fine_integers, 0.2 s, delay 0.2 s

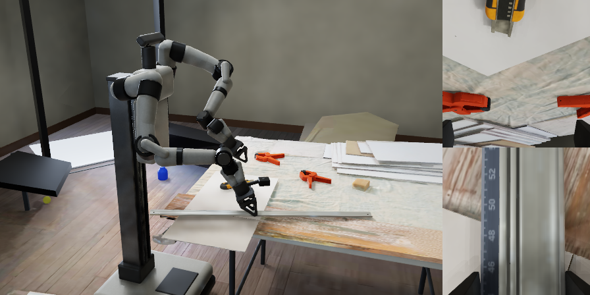R 525 -210 37, 44 17 -88, 39 -92 2, 46. L 387 44 142, 34 48 -81, -81 58 0, 67. Camera 925 -1648 836, -33 88 -34, 94 35 0
52490,-21004,3705,-29165,-6003,-7310,4572,38733,4448,14164,-11675,22720,3858,6664

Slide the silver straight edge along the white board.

48822,-17742,3777,-30223,-1853,-7664,0,38731,4445,14165,-11655,22724,3850,6774
